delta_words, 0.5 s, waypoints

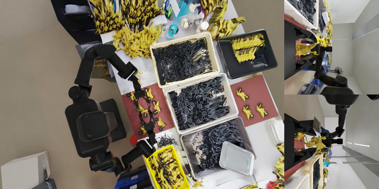R 18 1347 0, -29 -11 95, 95 1 30, 50. L 22 1301 1, 32 0 -95, -95 0 -32, 55. Camera 1511, 0 100 9, 100 0 0

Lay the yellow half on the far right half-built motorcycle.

R right 13 down 7 near 29 tipnear 3 tipright 2 close 12 L left 13 down 2 away 46 tipaway 0 open 1
